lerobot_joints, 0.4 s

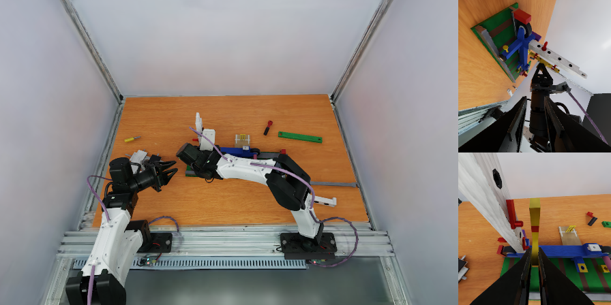R joints 62 117 88 -24 52 46, 347 70 150, 87 -4 -49, -5 -100 -1, 7. L joints 5 37 20 -12 51 -95, 229 193 183, 61 -73 -30, 53 10 84, 27. Camera -173 -9 944, 52 0 -85, 0 -100 0
{"right_j1.pos": 62.2, "right_j2.pos": 117.1, "right_j3.pos": 88.3, "right_j4.pos": -23.5, "right_j5.pos": 52.5, "right_j6.pos": 46.3, "right_grip.pos": 8, "left_j1.pos": 5.2, "left_j2.pos": 36.6, "left_j3.pos": 19.9, "left_j4.pos": -11.6, "left_j5.pos": 51.3, "left_j6.pos": -94.8, "left_grip.pos": 29}

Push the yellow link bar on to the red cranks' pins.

{"right_j1.pos": 62.3, "right_j2.pos": 117.9, "right_j3.pos": 90.0, "right_j4.pos": -24.2, "right_j5.pos": 51.6, "right_j6.pos": 45.6, "right_grip.pos": 0, "left_j1.pos": 5.2, "left_j2.pos": 36.5, "left_j3.pos": 19.9, "left_j4.pos": -11.5, "left_j5.pos": 51.2, "left_j6.pos": -94.8, "left_grip.pos": 29}
